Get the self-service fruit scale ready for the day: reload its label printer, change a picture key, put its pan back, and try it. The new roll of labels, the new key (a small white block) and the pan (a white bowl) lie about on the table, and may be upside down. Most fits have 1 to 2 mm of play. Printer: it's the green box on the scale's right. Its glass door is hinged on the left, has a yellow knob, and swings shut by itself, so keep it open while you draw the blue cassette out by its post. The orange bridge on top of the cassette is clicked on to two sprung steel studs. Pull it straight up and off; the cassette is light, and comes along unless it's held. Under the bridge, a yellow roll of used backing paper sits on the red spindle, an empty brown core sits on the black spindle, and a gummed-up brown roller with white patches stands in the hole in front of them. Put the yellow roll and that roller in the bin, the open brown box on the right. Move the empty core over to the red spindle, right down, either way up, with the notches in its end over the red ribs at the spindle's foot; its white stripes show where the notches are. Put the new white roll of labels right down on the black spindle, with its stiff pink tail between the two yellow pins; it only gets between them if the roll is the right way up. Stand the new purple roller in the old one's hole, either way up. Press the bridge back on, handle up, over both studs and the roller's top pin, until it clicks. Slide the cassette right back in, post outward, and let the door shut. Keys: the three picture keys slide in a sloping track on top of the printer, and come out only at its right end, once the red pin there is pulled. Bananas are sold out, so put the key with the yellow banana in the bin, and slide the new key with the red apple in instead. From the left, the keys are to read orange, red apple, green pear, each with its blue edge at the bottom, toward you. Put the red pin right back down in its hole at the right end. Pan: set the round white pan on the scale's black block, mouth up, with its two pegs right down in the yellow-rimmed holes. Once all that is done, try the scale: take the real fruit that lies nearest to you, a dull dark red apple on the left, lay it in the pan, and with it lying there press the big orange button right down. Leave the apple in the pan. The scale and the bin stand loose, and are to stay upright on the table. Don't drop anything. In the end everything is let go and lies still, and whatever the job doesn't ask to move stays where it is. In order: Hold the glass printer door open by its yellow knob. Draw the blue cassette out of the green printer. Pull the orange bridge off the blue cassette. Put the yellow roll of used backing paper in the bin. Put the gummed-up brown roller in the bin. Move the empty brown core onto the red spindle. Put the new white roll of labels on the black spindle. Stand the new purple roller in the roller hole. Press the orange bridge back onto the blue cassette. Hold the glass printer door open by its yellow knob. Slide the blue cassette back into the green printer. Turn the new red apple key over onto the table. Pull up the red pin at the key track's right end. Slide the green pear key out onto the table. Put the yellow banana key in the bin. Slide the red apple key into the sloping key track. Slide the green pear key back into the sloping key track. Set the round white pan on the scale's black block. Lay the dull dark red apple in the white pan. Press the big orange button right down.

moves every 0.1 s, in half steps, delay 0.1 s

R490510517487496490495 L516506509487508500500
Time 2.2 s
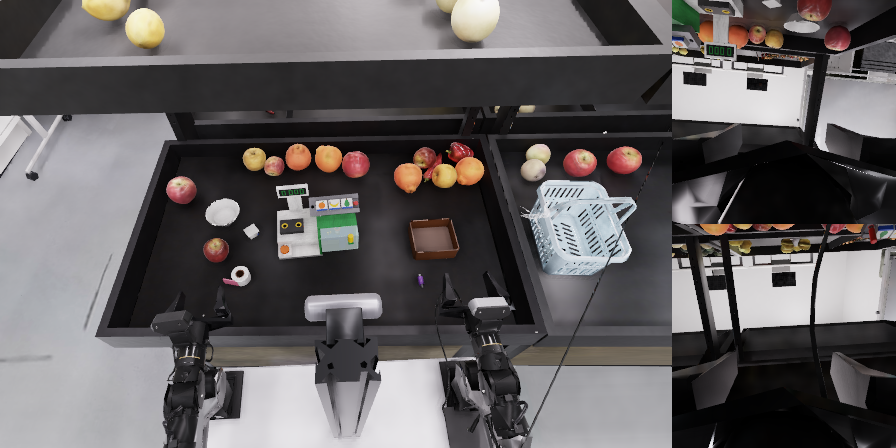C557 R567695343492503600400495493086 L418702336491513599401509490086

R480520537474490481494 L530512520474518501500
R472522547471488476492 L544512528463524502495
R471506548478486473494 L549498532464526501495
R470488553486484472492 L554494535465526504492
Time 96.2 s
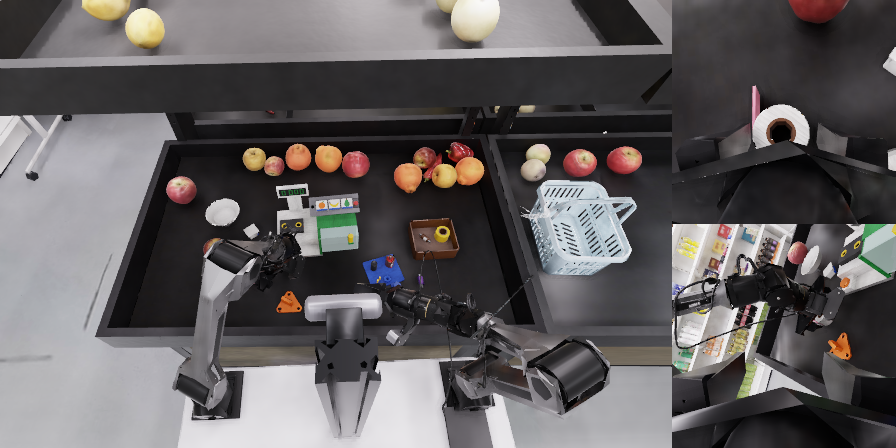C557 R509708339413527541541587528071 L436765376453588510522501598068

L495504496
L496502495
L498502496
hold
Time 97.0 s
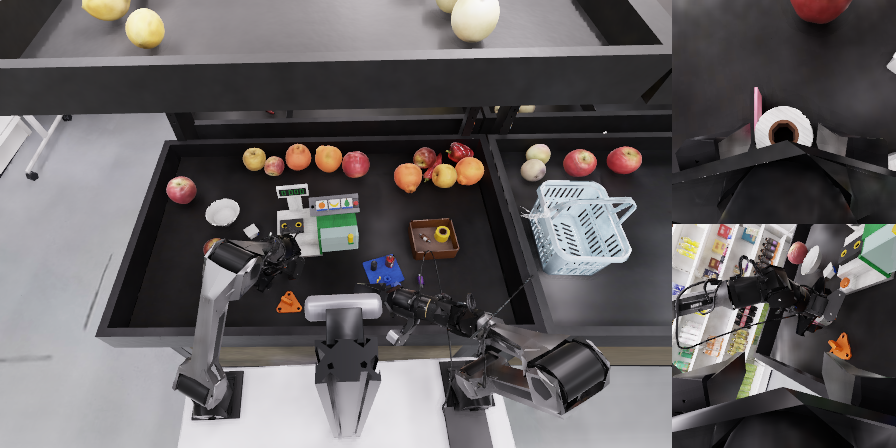C557 R509708339413527541541587528071 L435766376452587509522502598054

L500500500500500500460
L500500500500500500460
L500500500500500500460
hold
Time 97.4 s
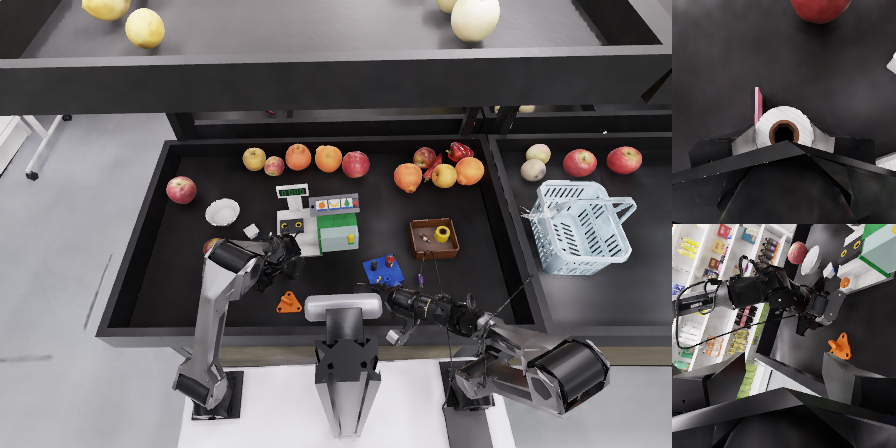C557 R509708339413527541541587528071 L435766376452587509522502598054

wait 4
R493468500500492507500 L500468500501500498490
R487438500498484516500 L501438498
R480412500498478523500 L517426490514504488490
R476398495498474526500 L533426480526506479490
R483428492498482519500 L546438472533506470490
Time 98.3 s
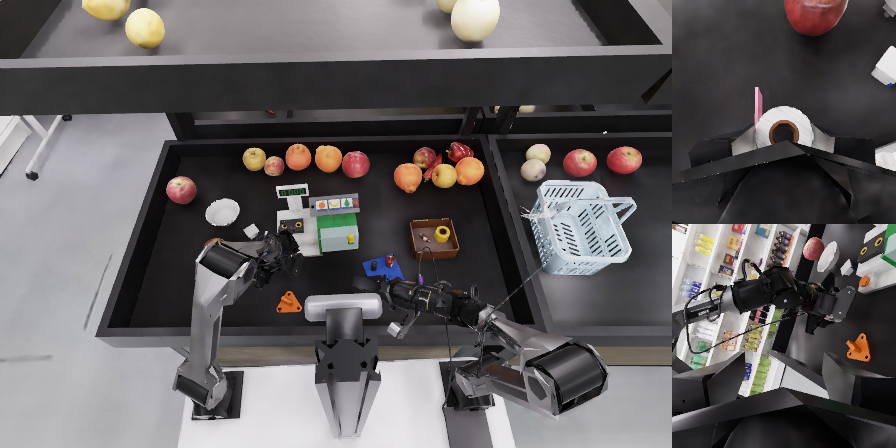C557 R506698341407519532529591530071 L437757374456589515524495597054

R493460492499490512500 L556446479535506464490
R500482497 L556448485534506461490
R502488501 L558448486534504458490
R500490503 L558450486532504457490
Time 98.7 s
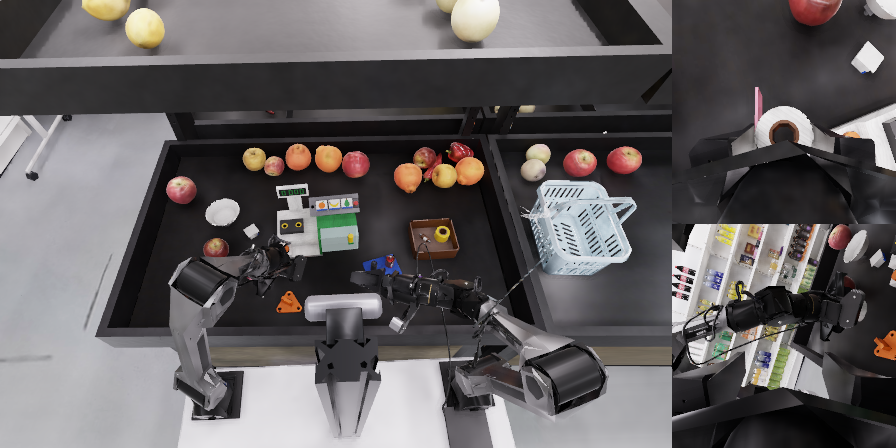C557 R505694339405516527524592530071 L444748369473591532523474594054

R500490503 L561450486532504454490
R500492503 L562450487529504452490
R500492503 L567450488527504448490
R500494503 L568450489524504445490
